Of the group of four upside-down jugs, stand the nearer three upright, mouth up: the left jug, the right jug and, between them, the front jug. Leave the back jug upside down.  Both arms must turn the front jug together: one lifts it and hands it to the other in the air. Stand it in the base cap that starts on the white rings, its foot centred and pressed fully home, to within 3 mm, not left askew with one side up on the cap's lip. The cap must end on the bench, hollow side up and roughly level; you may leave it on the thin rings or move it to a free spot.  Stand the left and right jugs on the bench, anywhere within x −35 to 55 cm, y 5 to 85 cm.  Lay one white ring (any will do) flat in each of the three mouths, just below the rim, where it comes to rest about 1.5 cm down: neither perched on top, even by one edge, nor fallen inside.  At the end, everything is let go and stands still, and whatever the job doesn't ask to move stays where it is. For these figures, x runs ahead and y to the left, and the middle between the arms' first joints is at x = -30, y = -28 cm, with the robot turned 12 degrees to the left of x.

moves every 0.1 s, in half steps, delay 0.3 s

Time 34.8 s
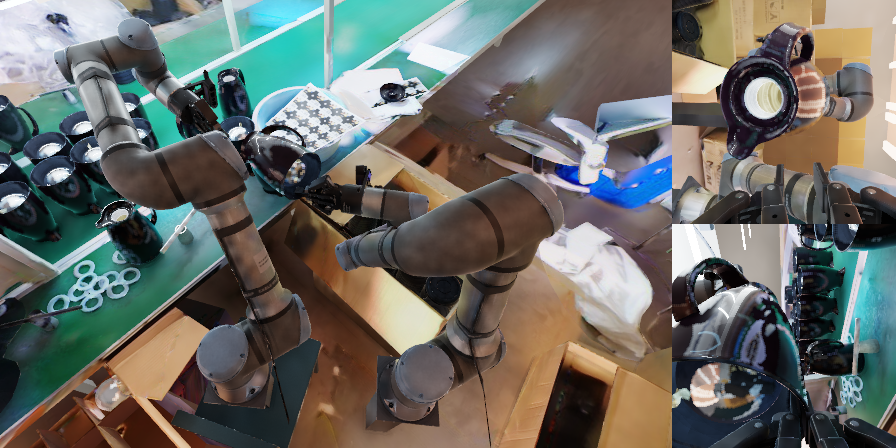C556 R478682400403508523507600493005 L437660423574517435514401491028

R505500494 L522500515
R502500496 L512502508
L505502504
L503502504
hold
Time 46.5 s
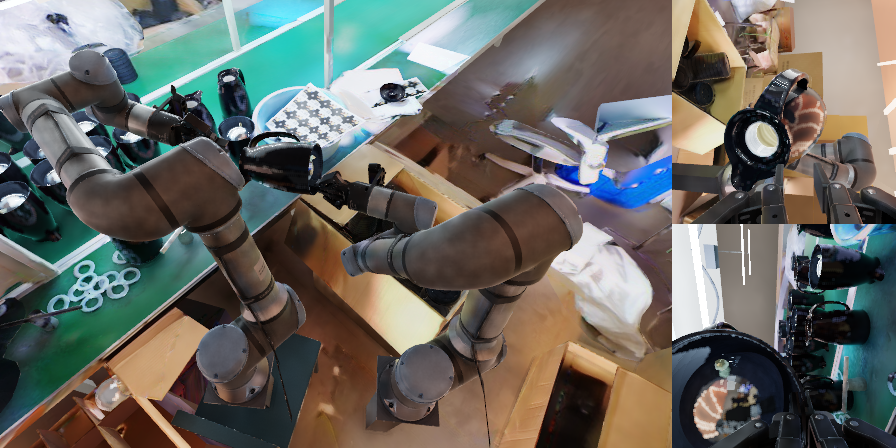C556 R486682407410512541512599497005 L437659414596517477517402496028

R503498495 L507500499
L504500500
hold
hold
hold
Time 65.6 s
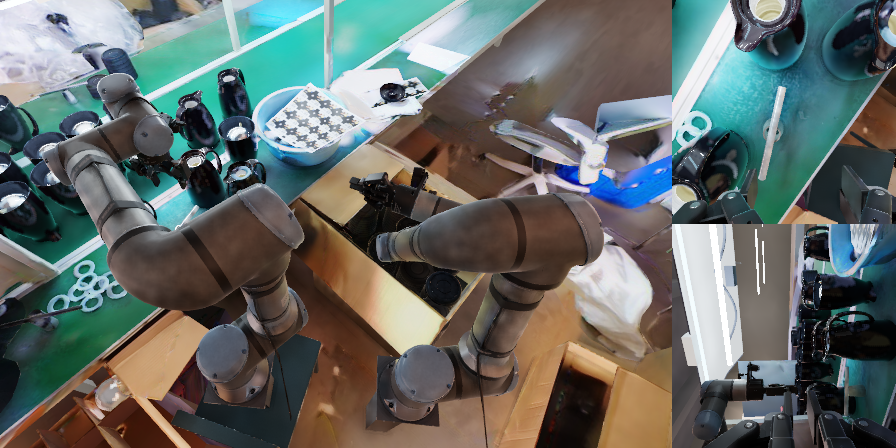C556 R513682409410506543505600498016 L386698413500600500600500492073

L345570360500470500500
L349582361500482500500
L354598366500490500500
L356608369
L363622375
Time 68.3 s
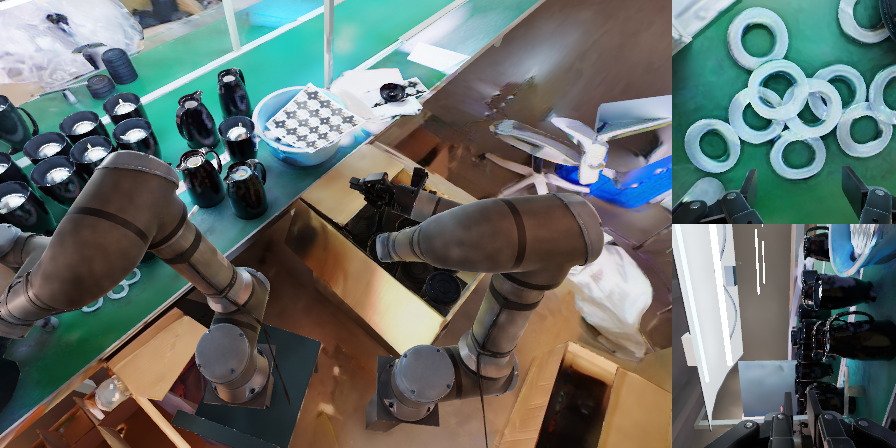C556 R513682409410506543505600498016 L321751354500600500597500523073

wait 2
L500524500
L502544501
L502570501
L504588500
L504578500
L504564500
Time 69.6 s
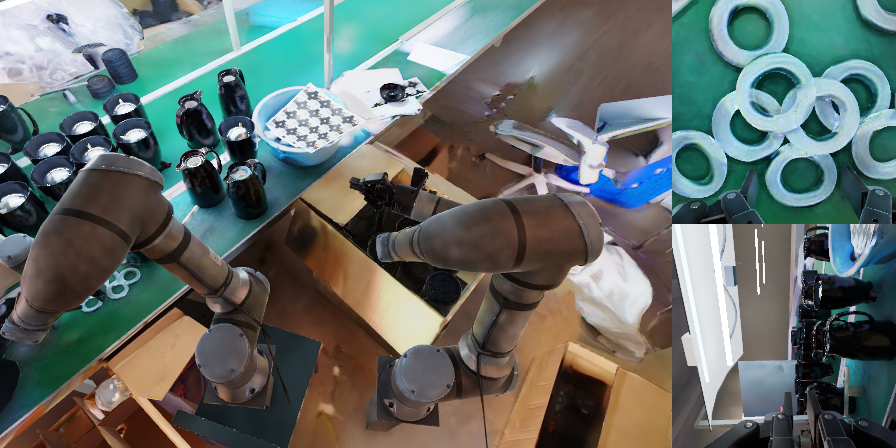C556 R513682409410506543505600498016 L320762355500600500597500523073

hold
hold
hold
hold
hold
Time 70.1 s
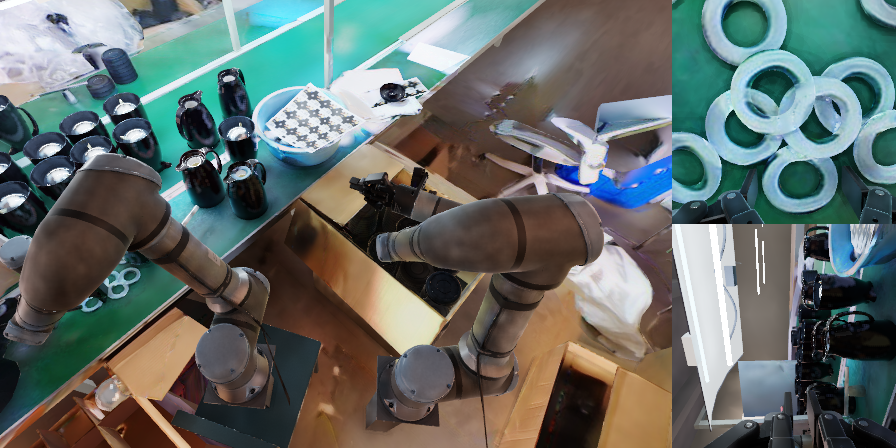C556 R513682409410506543505600498016 L321764355500600500597500523073

L500496500500500500480
L500494500500500500480
L500494500500500500480
L497494501
L502498501501500498492
L498496499500500500494
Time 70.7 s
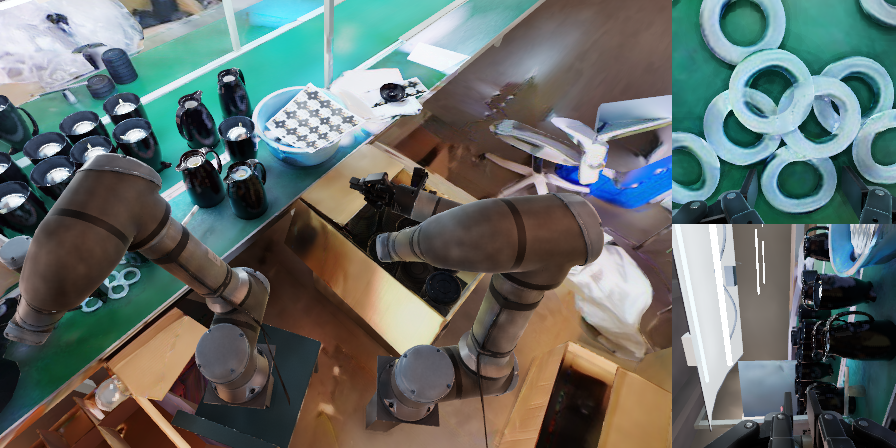C556 R513682409410506543505600498016 L321763354500600500597500523067

L494496495502500501494
L490496489502500501494
L489492486
L487488485
L490472489
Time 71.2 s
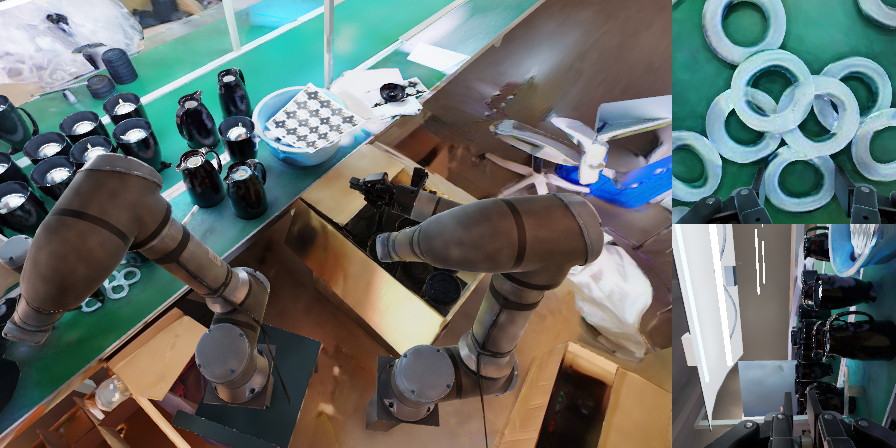C556 R513682409410506543505600498016 L321763354501600500597499523059

L492458494
L494424508
L497394521
L500362542500504500490
L504338562500508500490
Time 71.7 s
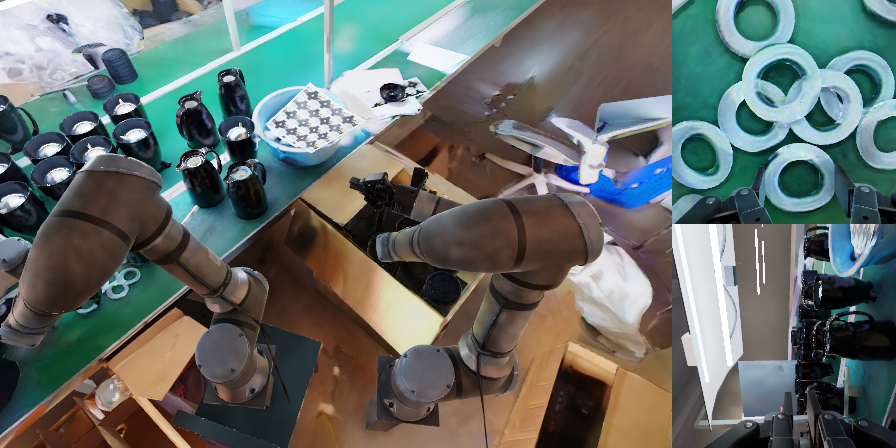C556 R513682409410506543505600498016 L320760352501600500597499523059

L510324576500514500490
L517316586499518502490
L528314589499526502490
L537314591499530502490
L551318589500542500490
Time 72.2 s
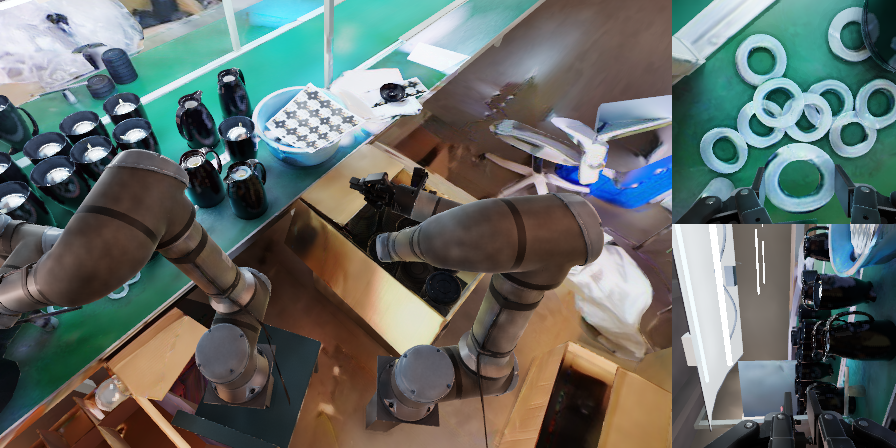C556 R513682409410506543505600498016 L320740359501600500598499520059

L565324586500550500490
L587346592500562500490
L605368601500570500490
L609412610500568500490
L609450616500564500490
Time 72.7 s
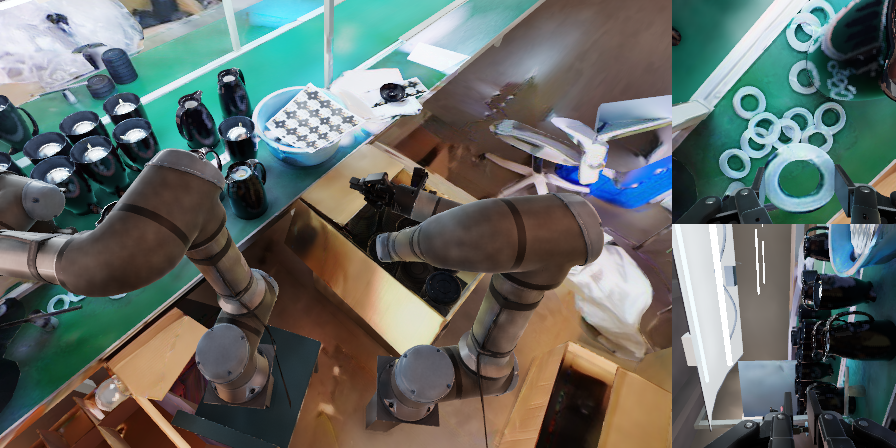C556 R513682409410506543505600498016 L326713372501600500600499502059

L589478602500548500490
L568498586500536500490
L546502557500522500490
L527504535500512500490
L513502519499506502490
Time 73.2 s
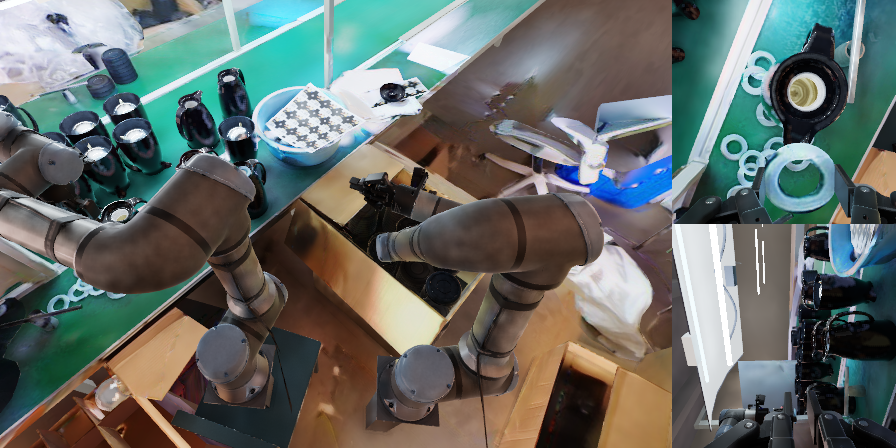C556 R513682409410506543505600498016 L341700388501600500595499470059

L506502512
L502502505
hold
hold
hold
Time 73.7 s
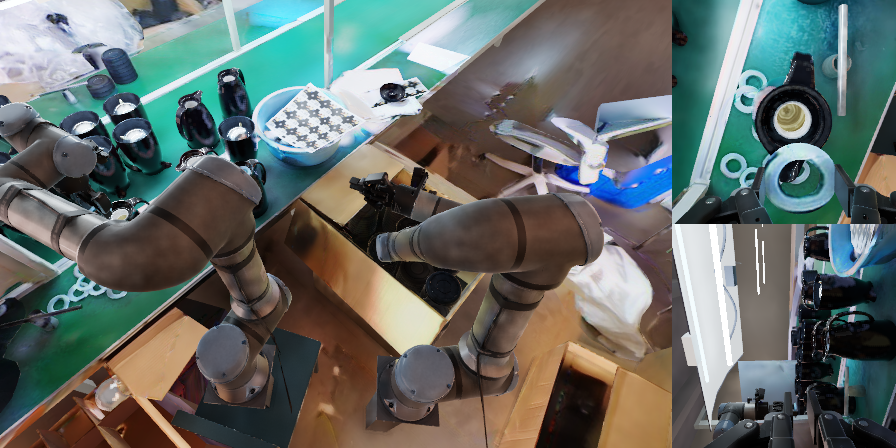C556 R513682409410506543505600498016 L345701394500600500593499463059

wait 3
L504508511499500502490
L509516522497500505490
L518532542495500511490
L524546556492500516490
L521554550493500514490
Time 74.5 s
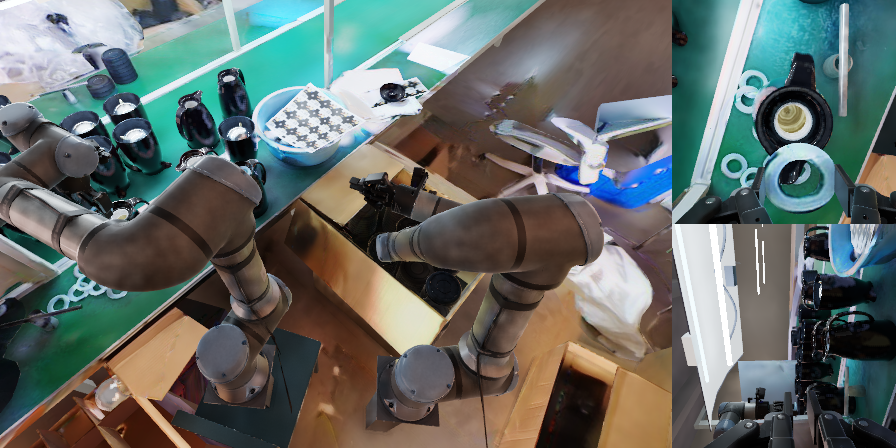C556 R513682409410506543505600498016 L345701394500600499593500463059

L515558538495500511490
L508548524497500507490
L505536513
L502522505
L501512503
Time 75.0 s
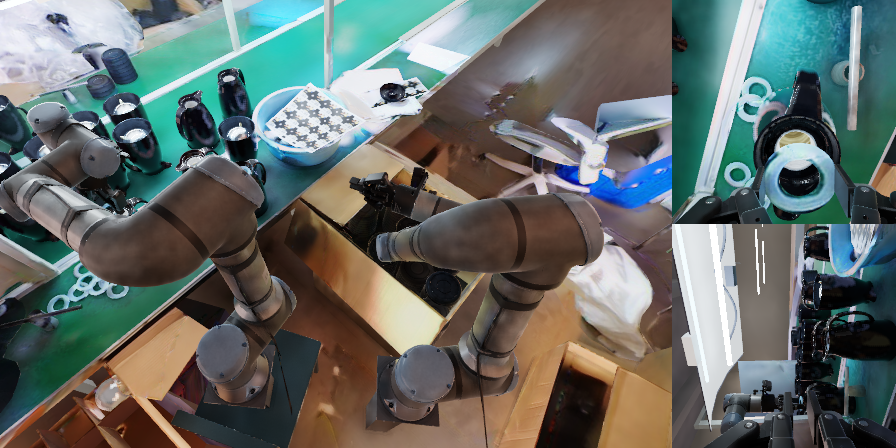C556 R513682409410506543505600498016 L348708401493600496593505463059

L500506500500500500514
L500502500500500500514
L500502500500500500514
L500502500500500500514
L500500500500500500507
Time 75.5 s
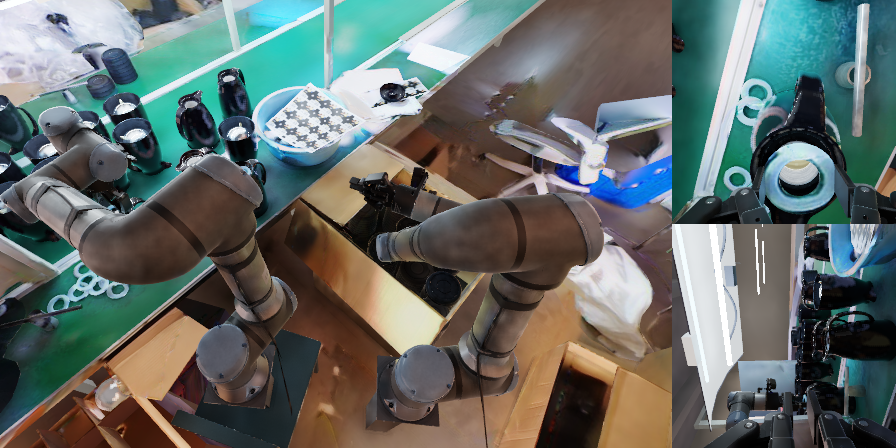C556 R513682409410506543505600498016 L348711402492600495593506463059

hold
hold
hold
L502480501
L502460501
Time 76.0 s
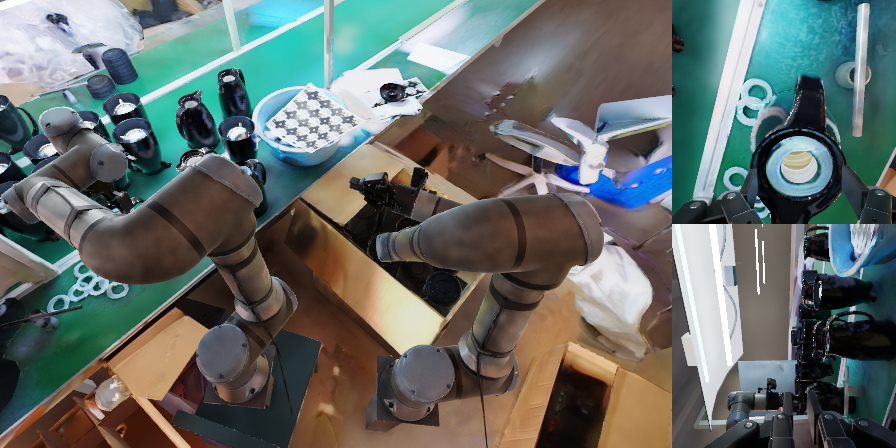C556 R513682409410506543505600498016 L348711402492600495593506463073

L493418497500502500500
L485382495500506500500
L465392485501528498500
L449414478499548497500
L436454472500566496500
L429490468500578496500
L425522466498584495500
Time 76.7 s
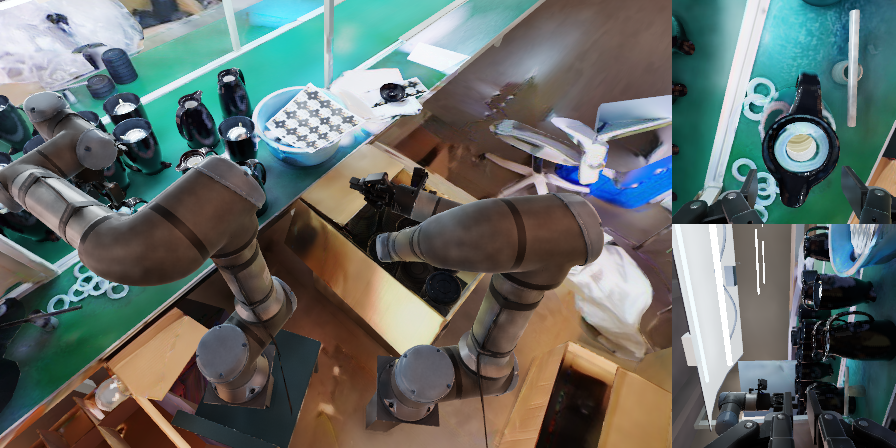C556 R513682409410506543505600498016 L346700401492600495591505459073

L422544465498588495500
L421562467498590495500
L419574466498590495500
L422586465498590495500
L422594465498590495500
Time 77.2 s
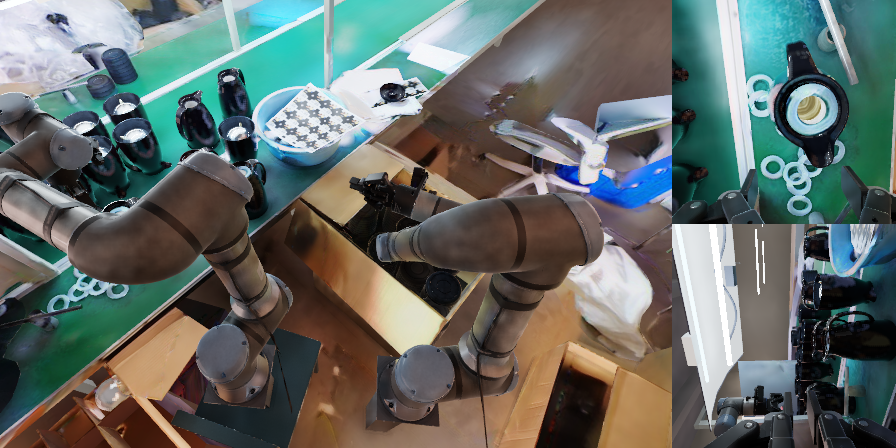C556 R513682409410506543505600498016 L336699397493600498568503427073

L422602465500590496500
L422608465500590496500
L422616465498590495500
L422622465498590495500
L423632466498590495500
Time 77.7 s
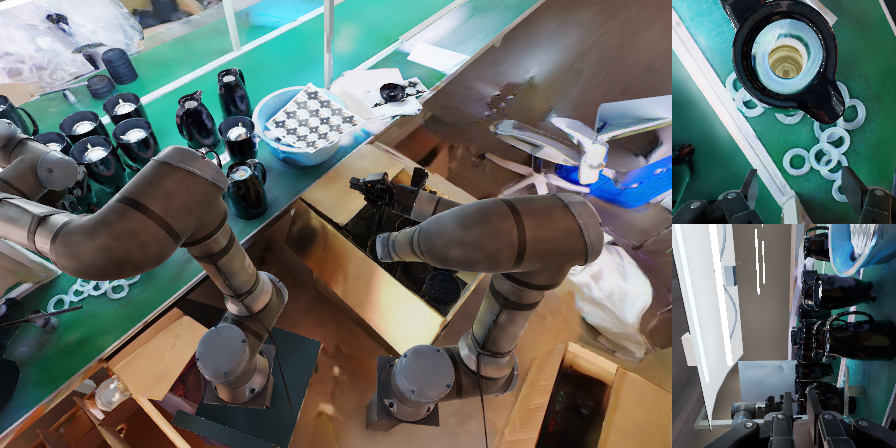C556 R513682409410506543505600498016 L324712392496600499528501404073

L424638464498590495500
L428644466498582495500
L433648468500574496500
L448630475500552496500
L462610482501534498500
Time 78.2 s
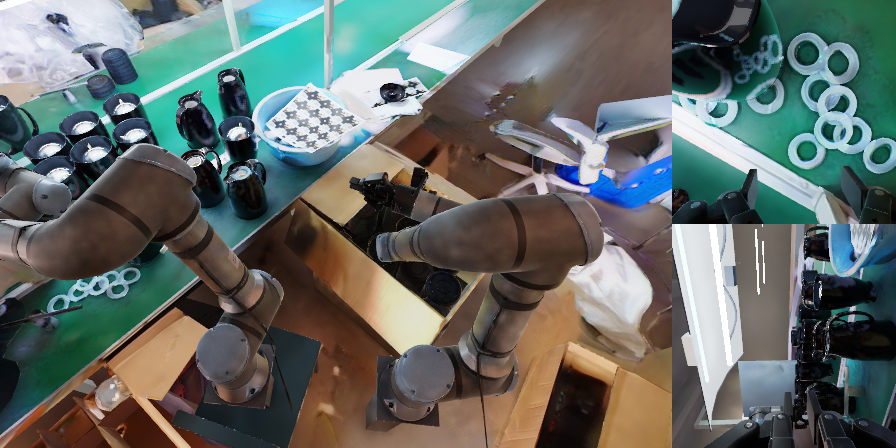C556 R513682409410506543505600498016 L312730386498600500481500402073

L477574489501518498500
L487546494500510500500
L495524497
L498512499
L499506497
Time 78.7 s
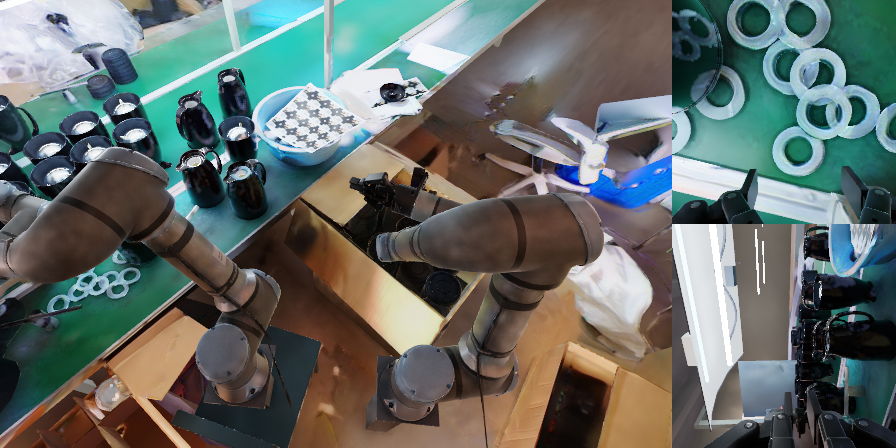C556 R513682409410506543505600498016 L305748383500600500456500410073

hold
hold
hold
hold
hold
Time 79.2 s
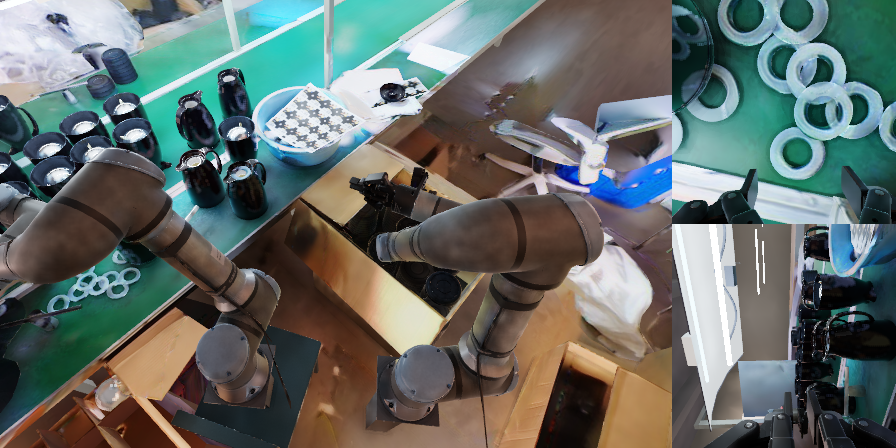C556 R513682409410506543505600498016 L304750383500600500455500411073

hold
L500520500
L501542498
L501566498
L502584496
L501576498
L501560498
L500540500
L500522500
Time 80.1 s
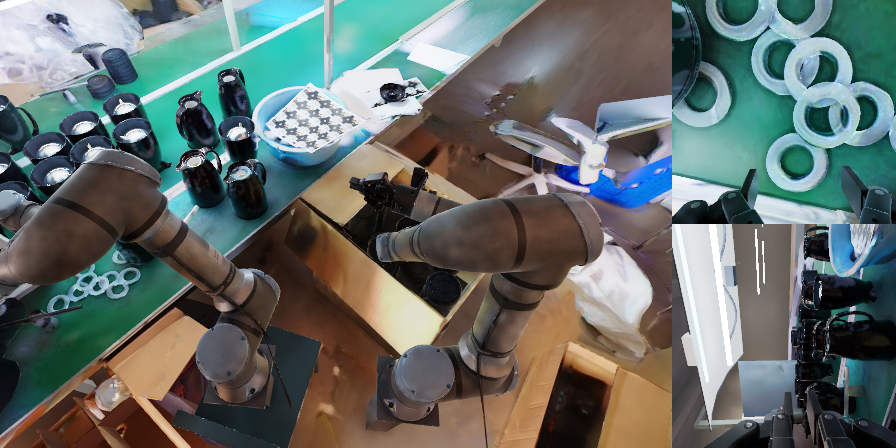C556 R513682409410506543505600498016 L304757382500600500455500411073

L500512500
L500506500
hold
hold
hold
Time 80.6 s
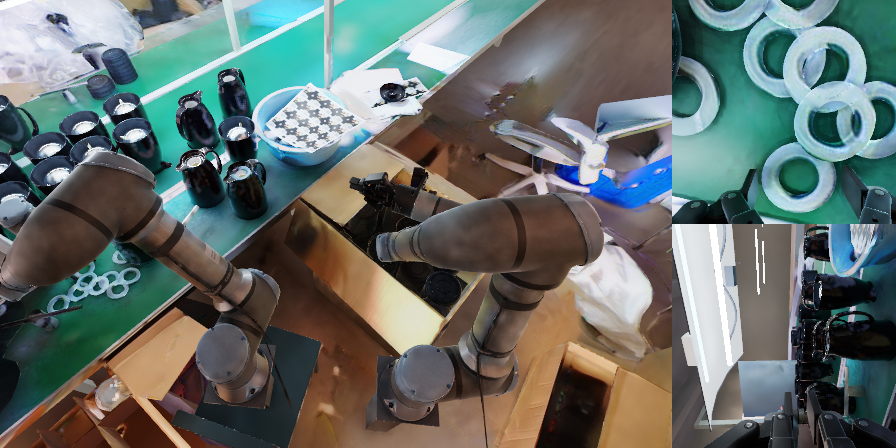C556 R513682409410506543505600498016 L304763382500600500455500411073

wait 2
L500498500500500500480
L500498500500500500480
L500498500500500500480
hold
L500500500500500500491
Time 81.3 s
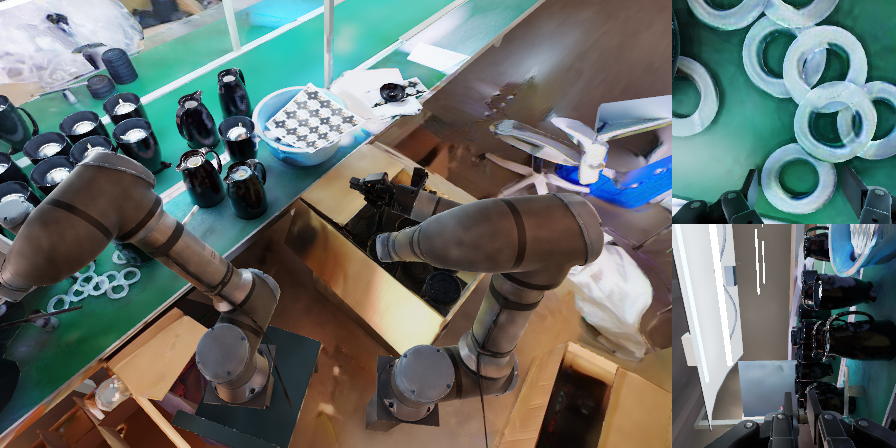C556 R513682409410506543505600498016 L304764382500600500455500411073

L500500500500500500491
L500500500500500500492
hold
L498498504
L498494508
L497490512
L496488518
L499472517
L500460513
L506420512
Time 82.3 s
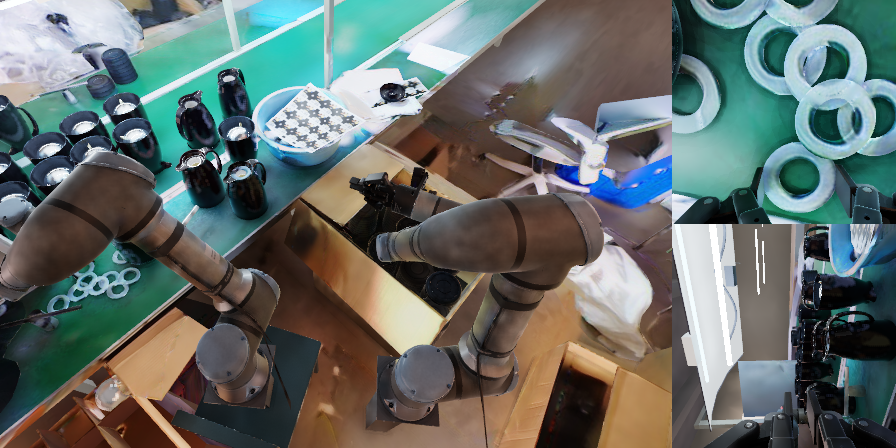C556 R513682409410506543505600498016 L304763383499600500454500411061

L507380512
L517346519500498500490
L526322525
L541312540500488500490
L554308550500480500490
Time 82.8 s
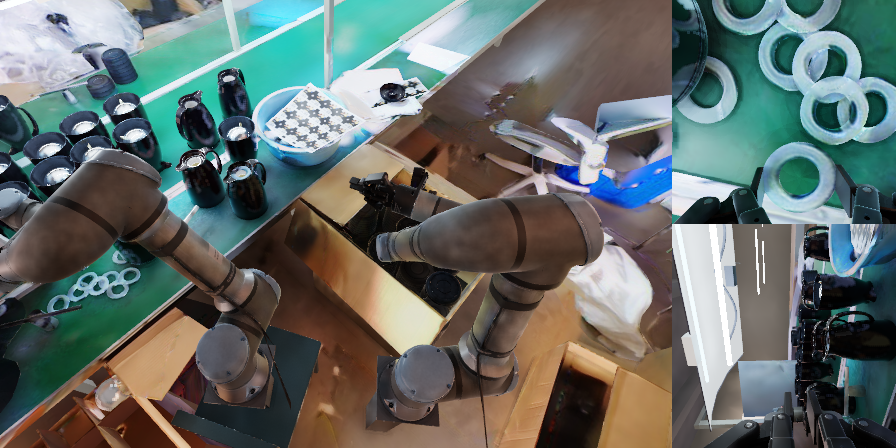C556 R513682409410506543505600498016 L304757384500600500454500411061

L571316565500466500490
L584324575500456500490
L599340589500446500490
L609354601500438500490
L622374611500430500490
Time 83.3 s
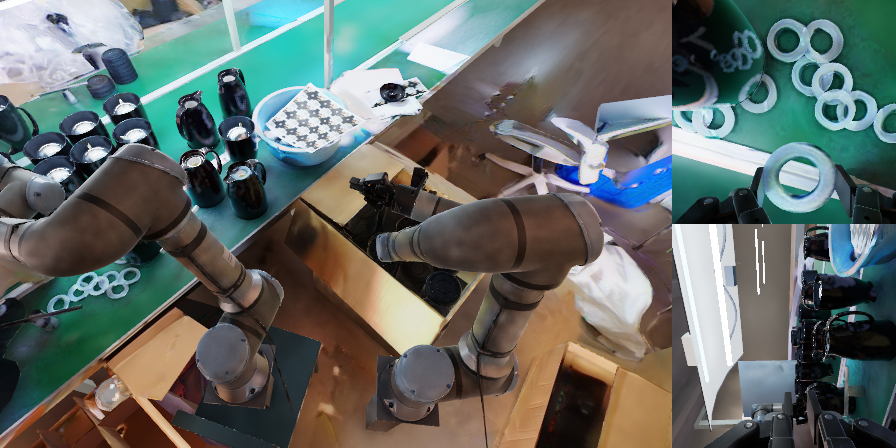C556 R513682409410506543505600498016 L311728391500600500462500408061

L631390620500424500490
L639410626500420500490
L646426632500418500490
L648444635501416503490
L652458637501416503490
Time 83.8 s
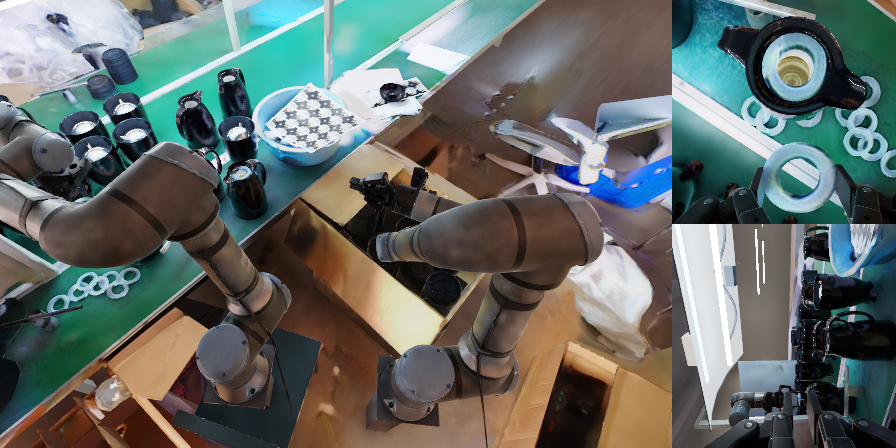C556 R513682409410506543505600498016 L327707406501600500494500400061

L653474639501418503490
L655488640500420500490
L655504640500426500490
L655520640500430500490
L646532632500446500490
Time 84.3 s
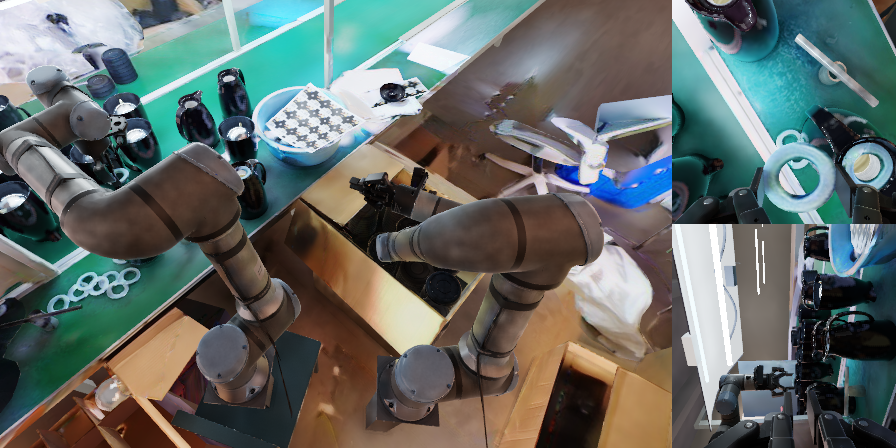C556 R513682409410506543505600498016 L347700424500600500532500405061

L638542624500458500490
L610542599500474500490
L586538579500484500490
L557526552500492500490
L534516532
